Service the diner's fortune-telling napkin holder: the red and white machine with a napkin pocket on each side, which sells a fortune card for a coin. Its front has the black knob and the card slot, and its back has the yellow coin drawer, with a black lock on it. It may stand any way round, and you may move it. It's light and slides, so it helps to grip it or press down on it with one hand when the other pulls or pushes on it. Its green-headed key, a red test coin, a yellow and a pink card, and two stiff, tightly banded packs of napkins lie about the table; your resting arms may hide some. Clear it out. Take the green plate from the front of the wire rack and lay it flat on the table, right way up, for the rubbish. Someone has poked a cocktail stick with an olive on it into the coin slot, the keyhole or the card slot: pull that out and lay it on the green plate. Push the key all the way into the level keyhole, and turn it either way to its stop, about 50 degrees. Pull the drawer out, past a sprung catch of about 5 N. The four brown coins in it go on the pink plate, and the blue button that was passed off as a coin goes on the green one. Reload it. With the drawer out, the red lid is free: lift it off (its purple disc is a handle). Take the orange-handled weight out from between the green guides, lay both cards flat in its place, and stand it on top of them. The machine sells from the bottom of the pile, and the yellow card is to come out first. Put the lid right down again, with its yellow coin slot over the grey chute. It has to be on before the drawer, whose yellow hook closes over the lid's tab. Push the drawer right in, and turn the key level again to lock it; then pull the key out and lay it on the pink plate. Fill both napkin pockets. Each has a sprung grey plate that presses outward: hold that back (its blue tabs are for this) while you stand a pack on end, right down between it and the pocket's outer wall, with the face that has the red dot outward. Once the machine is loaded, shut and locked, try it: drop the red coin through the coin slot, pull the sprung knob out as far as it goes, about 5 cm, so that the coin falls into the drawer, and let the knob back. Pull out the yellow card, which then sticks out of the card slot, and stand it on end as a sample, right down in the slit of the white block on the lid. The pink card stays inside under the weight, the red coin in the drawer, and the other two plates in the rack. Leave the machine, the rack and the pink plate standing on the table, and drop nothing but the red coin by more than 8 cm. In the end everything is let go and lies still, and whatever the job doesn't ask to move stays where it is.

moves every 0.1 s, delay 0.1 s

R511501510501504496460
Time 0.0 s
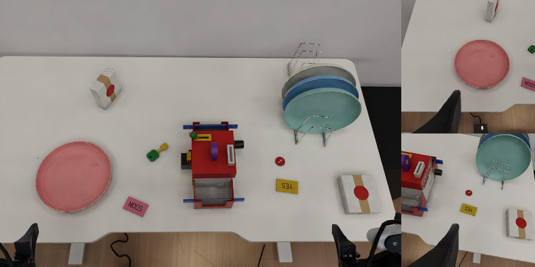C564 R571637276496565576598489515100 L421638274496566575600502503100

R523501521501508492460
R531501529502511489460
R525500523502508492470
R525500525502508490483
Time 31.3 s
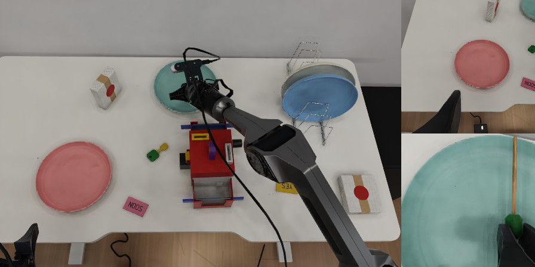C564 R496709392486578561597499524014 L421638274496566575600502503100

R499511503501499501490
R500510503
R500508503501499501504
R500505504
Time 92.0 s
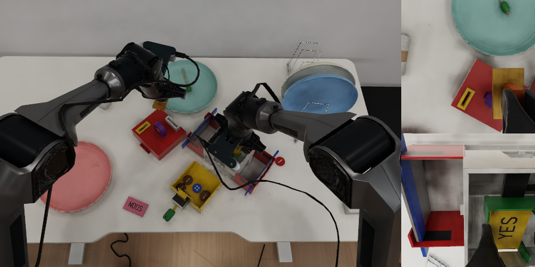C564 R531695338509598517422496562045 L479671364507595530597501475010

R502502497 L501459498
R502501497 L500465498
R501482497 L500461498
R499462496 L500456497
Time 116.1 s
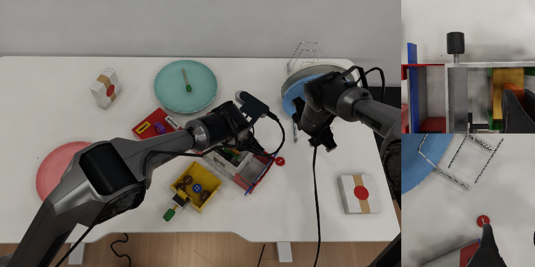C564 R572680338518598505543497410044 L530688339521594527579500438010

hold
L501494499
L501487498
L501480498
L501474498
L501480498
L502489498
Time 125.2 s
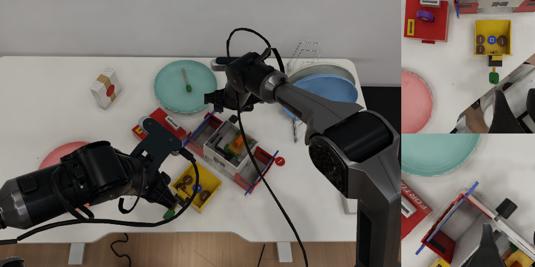C564 R521681357498598519600501506044 L483649300520594527578501438027

R457511498501476500500
R457511498502476500500
R456510498502475500500
R455510499503475501500
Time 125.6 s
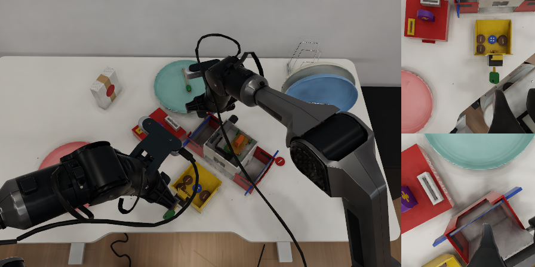C564 R507685356493598519594500535044 L483649300520594527578501438027

R468507499502483501500
R471507499501485501500
R472506500502485501500
R472506499502485500500
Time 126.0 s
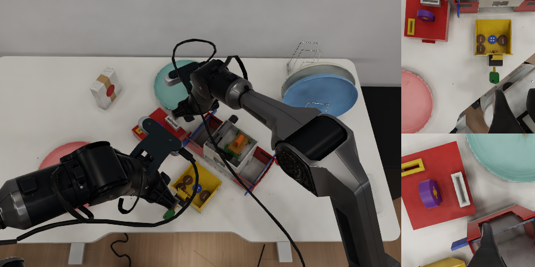C564 R498686357488597520585500552044 L483649300520594527578501438027

R479506497501489500500
R482506496500491500500
R483505497500492500500
R484505497500492500500
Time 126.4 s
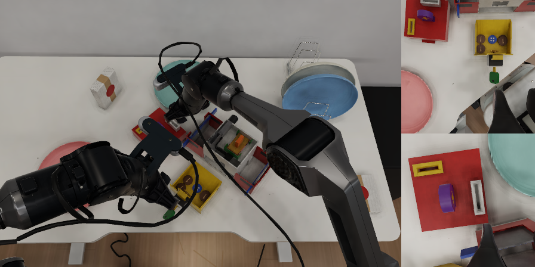C564 R493687356485597520580500560044 L483649300520594527578501438027

R484505496500492500500
R485505496500493500500
R486505496500493499500
R486504497500493499500
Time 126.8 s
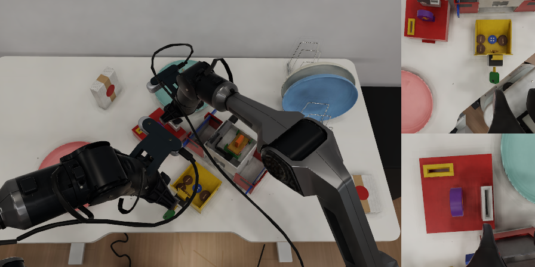C564 R489688356484597520575499566044 L483649300520594527578501438027

R488504497499494500500
R491504497499496500500
R494504496
R495503496
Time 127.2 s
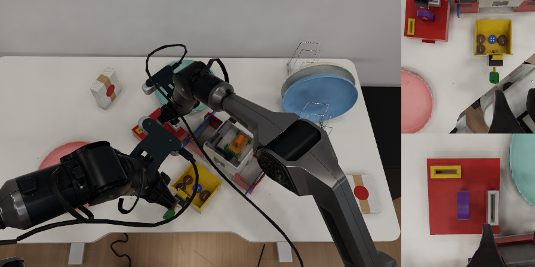C564 R487688356483597519572499570044 L483649300520594527578501438027

R495503497
R495503497
R496503497
R497501498
hold
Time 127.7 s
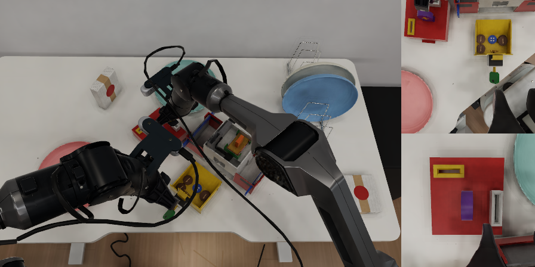C564 R486689355483597518571499570044 L483649300520594527578501438027

hold
hold
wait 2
R498515504
R496529508
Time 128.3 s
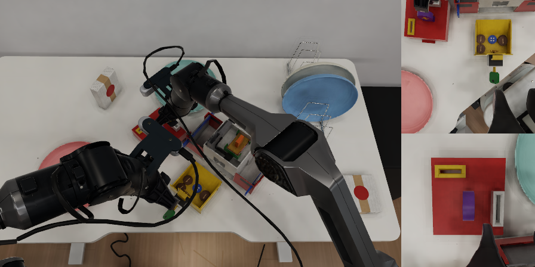C564 R486690355483597518571499570044 L483649300520594527578501438027

R496529508
R496528508
R495524510
R494518510502501502500
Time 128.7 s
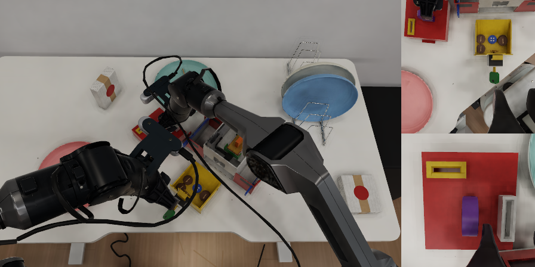C564 R485701356484597516571500571044 L483649300520594527578501438027

R496515509
R498508507
R499503506
R499500505
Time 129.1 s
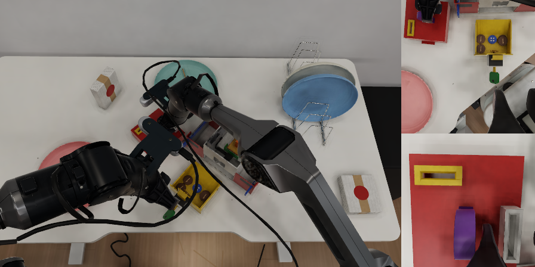C564 R484705357484597517571500571044 L483649300520594527578501438027

R500499505
R500498504501501501460
R500498504501501501460
R500499504501501501472
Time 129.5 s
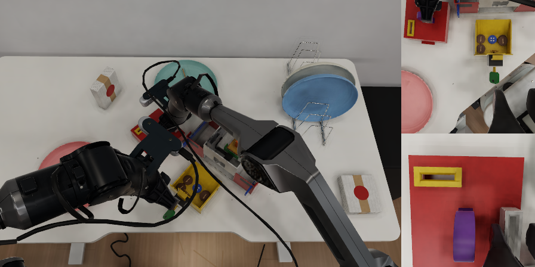C564 R483705358484597517571500571022 L483649300520594527578501438027

R500499503501501501486
R499499502501501500486
R500499502501501500486
R499487501
R499474499
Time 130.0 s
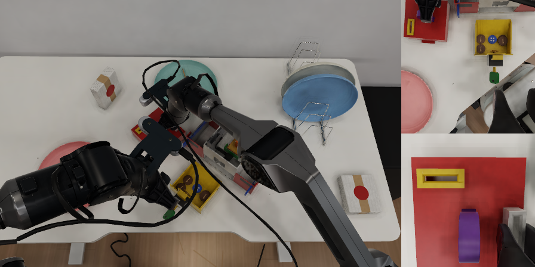C564 R483705358483597517571500570015 L483649300520594527578501438027

R499464499
R500454500
R500462500
R500475499
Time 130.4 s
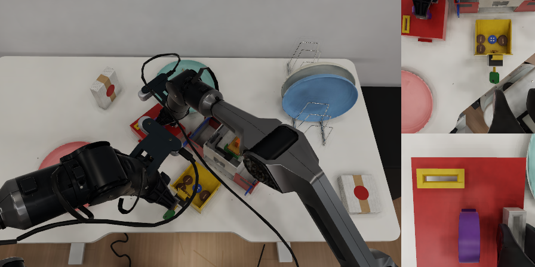C564 R483696358483597517572500570015 L483649300520594527578501438027

R500486499
R501491498
R501491498
R500491499
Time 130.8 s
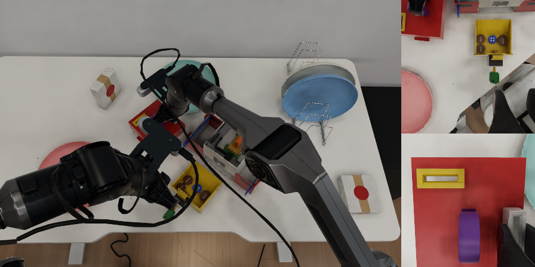C564 R483695358483597517572500570015 L483649300520594527578501438027

R500492499
R499494499
R499496500
R499498500
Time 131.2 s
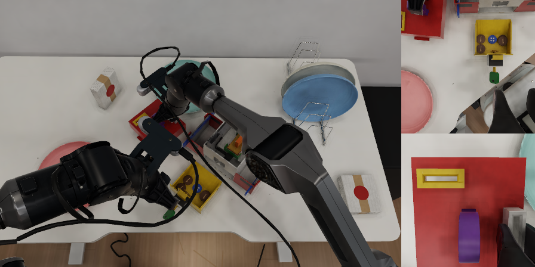C564 R483693358484597518572499570015 L483649300520594527578501438027

hold
hold
hold
R500485500502499502490 L503513500499500501530
R500470500505499504490 L506526501498500501530
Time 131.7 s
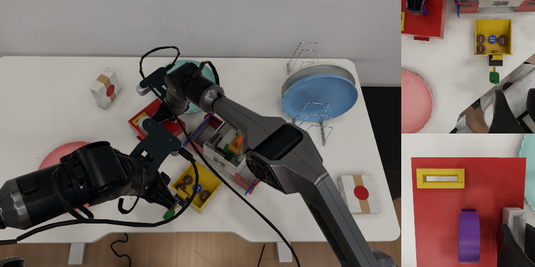C564 R483692358483597518571499570015 L483650300519595526578501438040

R500460500506499505490 L509534501497500501516
R501457501507500506490 L511539502497500501500
R503458501507500506490 L511541503497499501500
R505466500506500505490 L510537504
